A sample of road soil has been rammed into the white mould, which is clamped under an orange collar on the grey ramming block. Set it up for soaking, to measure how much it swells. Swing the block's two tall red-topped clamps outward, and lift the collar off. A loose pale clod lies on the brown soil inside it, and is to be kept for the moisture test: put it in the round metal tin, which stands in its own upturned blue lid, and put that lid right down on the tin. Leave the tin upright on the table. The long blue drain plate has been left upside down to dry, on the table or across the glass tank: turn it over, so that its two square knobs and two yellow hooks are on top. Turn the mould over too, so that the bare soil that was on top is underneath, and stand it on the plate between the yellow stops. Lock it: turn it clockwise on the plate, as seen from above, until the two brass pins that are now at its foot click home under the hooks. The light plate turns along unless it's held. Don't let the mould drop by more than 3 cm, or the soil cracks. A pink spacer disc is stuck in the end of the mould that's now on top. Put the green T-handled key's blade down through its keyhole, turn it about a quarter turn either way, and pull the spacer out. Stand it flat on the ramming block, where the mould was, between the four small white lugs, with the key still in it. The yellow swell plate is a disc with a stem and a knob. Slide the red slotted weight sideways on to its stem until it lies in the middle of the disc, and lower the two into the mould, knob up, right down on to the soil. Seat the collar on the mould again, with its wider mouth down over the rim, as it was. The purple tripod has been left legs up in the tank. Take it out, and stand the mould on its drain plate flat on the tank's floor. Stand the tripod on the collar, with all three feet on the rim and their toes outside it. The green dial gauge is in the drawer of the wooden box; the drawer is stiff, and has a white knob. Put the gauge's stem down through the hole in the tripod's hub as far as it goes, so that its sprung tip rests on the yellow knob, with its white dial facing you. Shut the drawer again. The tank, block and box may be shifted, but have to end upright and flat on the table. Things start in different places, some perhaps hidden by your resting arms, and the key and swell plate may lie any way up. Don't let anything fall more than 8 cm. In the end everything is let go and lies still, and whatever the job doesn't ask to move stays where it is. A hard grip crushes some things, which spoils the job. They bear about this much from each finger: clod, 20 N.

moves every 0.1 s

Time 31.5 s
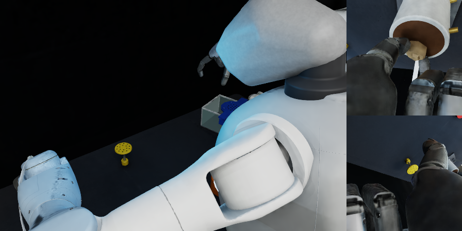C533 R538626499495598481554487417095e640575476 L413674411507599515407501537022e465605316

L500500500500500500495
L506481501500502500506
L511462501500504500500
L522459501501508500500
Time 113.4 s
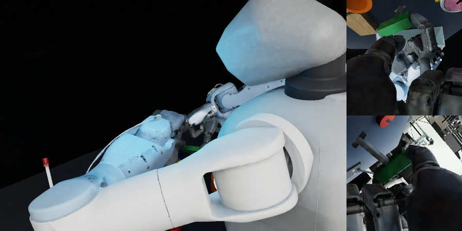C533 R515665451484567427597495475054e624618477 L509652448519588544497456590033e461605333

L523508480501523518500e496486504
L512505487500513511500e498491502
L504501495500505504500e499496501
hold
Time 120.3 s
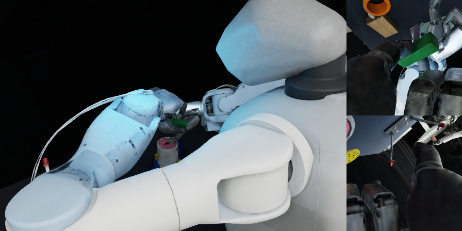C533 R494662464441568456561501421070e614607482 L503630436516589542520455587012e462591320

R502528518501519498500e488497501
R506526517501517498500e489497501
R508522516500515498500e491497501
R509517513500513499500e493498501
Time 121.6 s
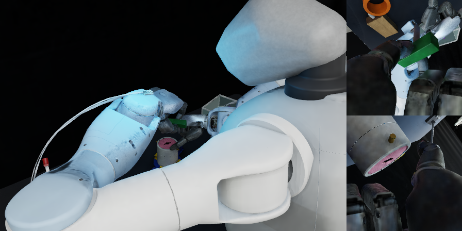C533 R498675474433571477533500406086e609605483 L503630436516589542520455587012e462591320

R500500500500500500512
hold
hold
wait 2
R500503500
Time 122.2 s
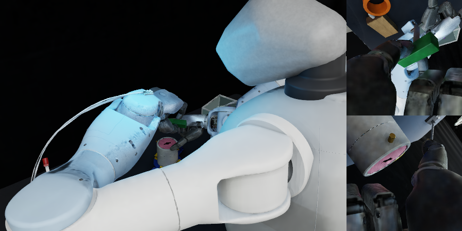C533 R498675474433571477533500406092e609605483 L503630436516589542520455587012e462591320

R500507500
R499507500
R499506500
R499505499
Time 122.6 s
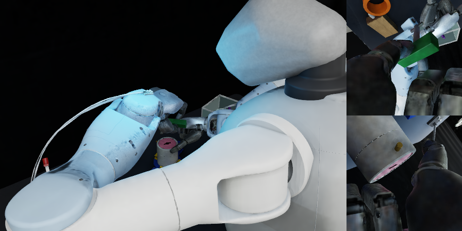C533 R498678474433571477533500406092e608607483 L503630436516589542520455587012e462591320

R499505499
R500505500500499500500
R500504500
R500504500
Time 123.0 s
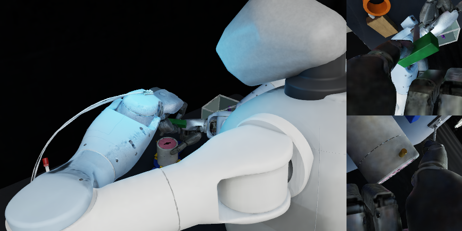C533 R498680474434571476534500406092e607608482 L503630436516589542520455587012e462591320

R499504500
R499503500
R500503500
R500503500e503507498
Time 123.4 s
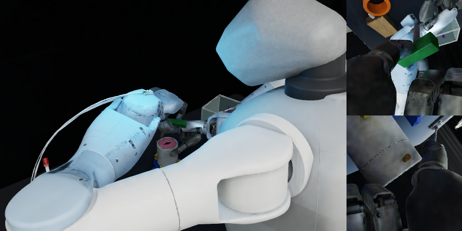C533 R498681474434571476534500406092e607609482 L503630436516589542520455587012e462591320

R499503500e503507498
R500504500
R500504500
R499503500500499501500
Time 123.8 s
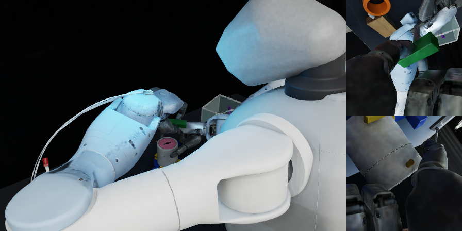C533 R498683474434571476534500406092e607611481 L503630436516589542520455587012e462591320

R499503500
R500501500500500500463
R500500500500500500463
R500500500500500500487
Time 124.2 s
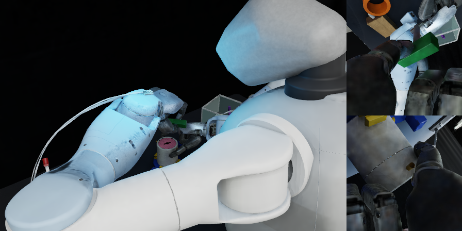C533 R498684474433571476535501406074e607611481 L503630436516589542520455587012e461592321

R500500500500500500487
R500500500500500500487
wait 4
L498502504499498500491e499501504
L491508516497494499491e496505515
L484516531494488498491e494510529
L481523542491483498491e493515543
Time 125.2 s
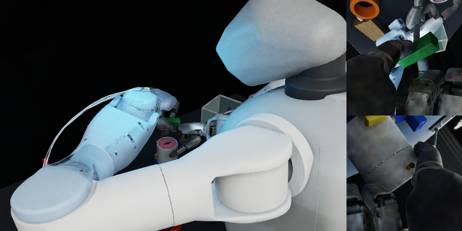C533 R498684474433571476535501406074e607611481 L498635445512592538507461592012e460595329

L482529548488481499491e496519552
L486534548486480499491e501522558
L493536545485480499491e508525559
L500537539484482500491e514525557
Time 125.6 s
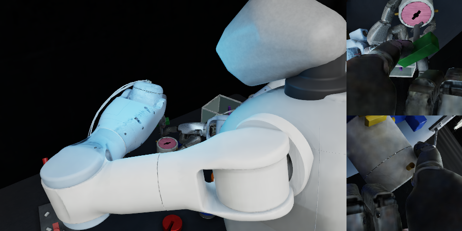C533 R498684474433571476535501406074e607611481 L491649465503598520477482596012e461603352

L507535531485485501491e518523552
L511530522486488502491e520520543
L512522514489492502491e518516532
L509513507494496501491e511509518
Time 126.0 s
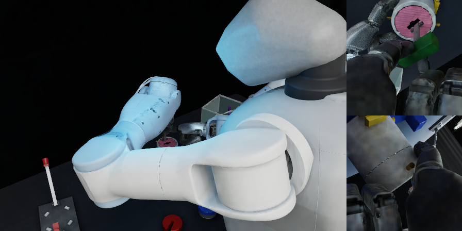C533 R498684474433571476535501406074e607611481 L494660473499600502462498593012e468611368

L504505502e504503507
hold
hold
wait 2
L501502500
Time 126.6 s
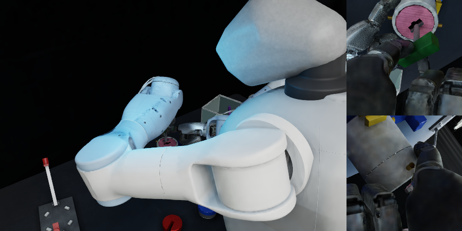C533 R498684474433571476535501406074e607611481 L495661473499600501462499592012e469612370

L502503501
L502503501501499501491
L502503501
L502503500501499500491
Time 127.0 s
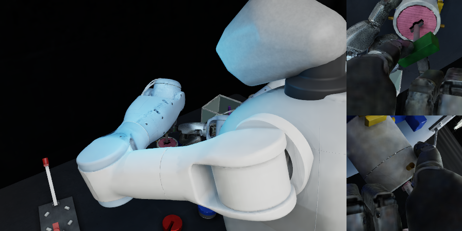C533 R498684474433571476535501406074e607611481 L496663474498600502461498592012e469613370

L502503501501498500491
L501502501
L501502500
L500503500
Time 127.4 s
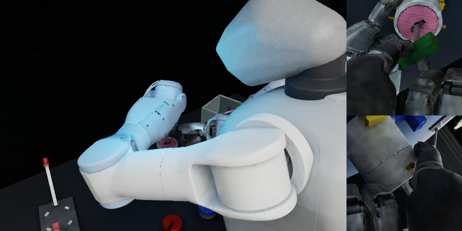C533 R498684474433571476535501406074e607611481 L496664474498600502459497591012e469614370

L500504500
L500504500
L500504500
L500503500
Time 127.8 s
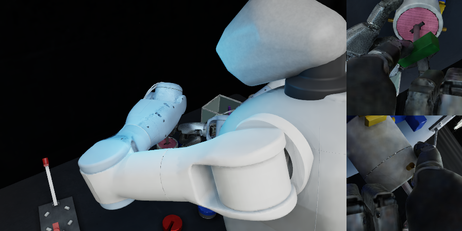C533 R498684474433571476535501406074e607611481 L496665474498600502459497591012e470614370

L500503500e503508499
L500504500e504509499
L500505500
L500504500
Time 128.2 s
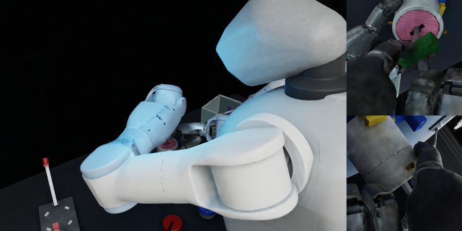C533 R498684474433571476535501406074e607611481 L496667474498600502459497591012e471616370

L500503500
L500503500
L500504501
L500504501
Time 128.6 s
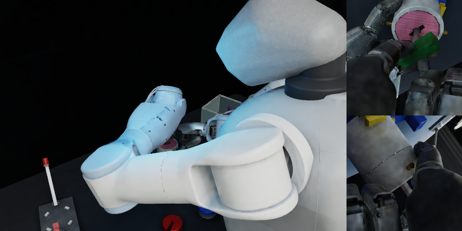C533 R498684474433571476535500406074e607611481 L496668474498600503459497591012e471617370

L500500500
L500500500
L500500500
hold
